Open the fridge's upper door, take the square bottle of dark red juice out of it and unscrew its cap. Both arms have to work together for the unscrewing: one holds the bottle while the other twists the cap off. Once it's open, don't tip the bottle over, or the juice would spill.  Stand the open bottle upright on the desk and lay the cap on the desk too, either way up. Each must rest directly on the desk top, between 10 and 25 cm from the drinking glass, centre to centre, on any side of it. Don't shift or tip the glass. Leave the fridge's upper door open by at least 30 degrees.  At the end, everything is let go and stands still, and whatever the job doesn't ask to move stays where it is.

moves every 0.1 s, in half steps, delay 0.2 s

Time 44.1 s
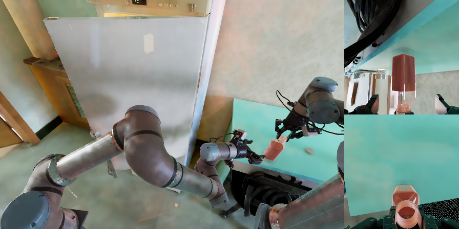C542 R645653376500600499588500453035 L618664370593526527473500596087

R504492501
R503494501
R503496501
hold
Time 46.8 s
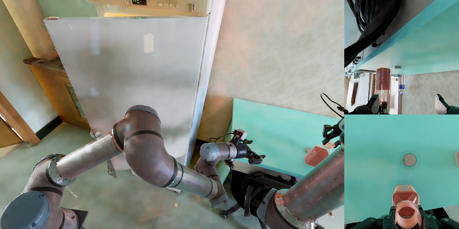C542 R697651366500600500588500453035 L618664370593526527473500596087

R525536494
R513534496
R505528496
R501522497
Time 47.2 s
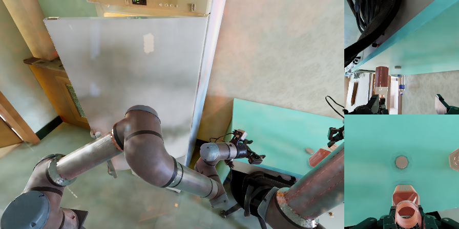C542 R703653365500600500588500453035 L618664370593526527473500596087

R499516498500500500527
R497510499500500500527
R497500499500500500527
R497490499499500503527
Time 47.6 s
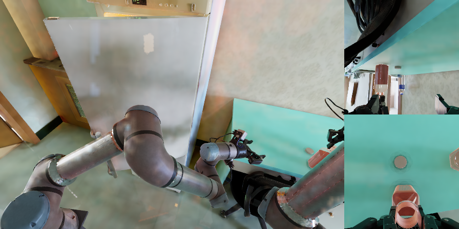C542 R704656365501600500588500453035 L618664370593526527473500596087

R497466499499500503524
R498444501499500503509
R500410500
R500386500
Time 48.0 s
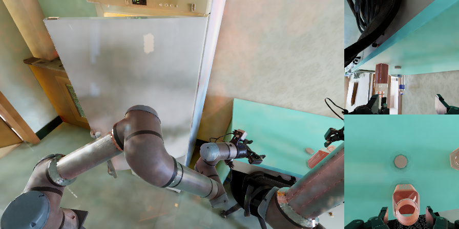C542 R704655365500600500588500453062 L618664370593526527473500596087

R500382500
R497386499
R497406499
R497426499
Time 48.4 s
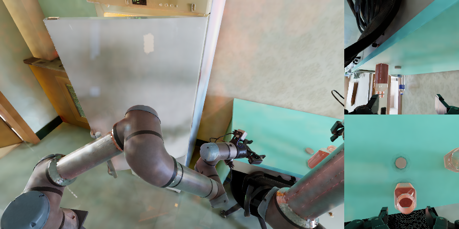C542 R704643365500600500588500453062 L618664370593526527473500596087

R498450501
R498470501
R500482500
R500490500
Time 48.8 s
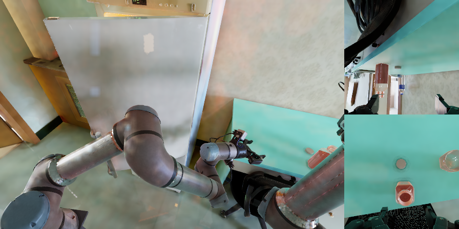C542 R704634365500600500588500453062 L618664370593526527473500596087

R498494501
R498498501
hold
hold
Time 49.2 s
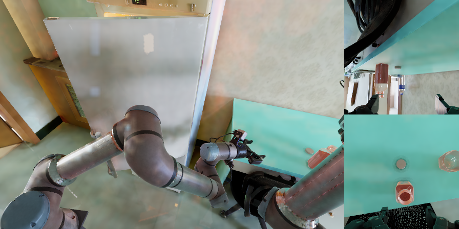C542 R704632365500600500588500453062 L618664370593526527473500596087

hold
hold
hold
hold
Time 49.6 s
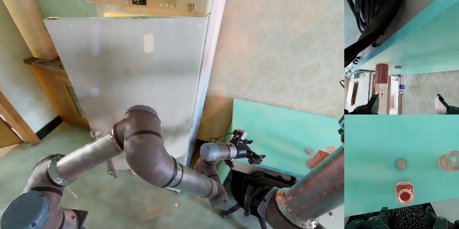C542 R704632365499600500588500453062 L618664370593526527473500596087

hold
hold
hold
hold
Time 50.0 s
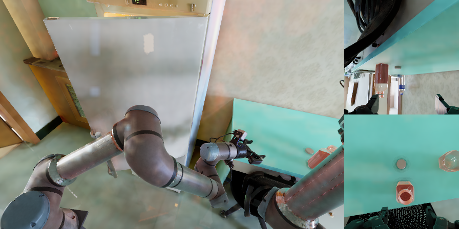C542 R704632365499600500588500453062 L618664370593526527473500596087

hold
hold
hold
hold
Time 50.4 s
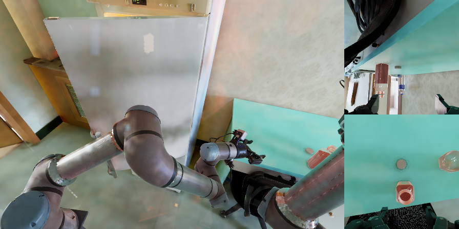C542 R704632365500600500588500453062 L618664370593526527473500596087

done
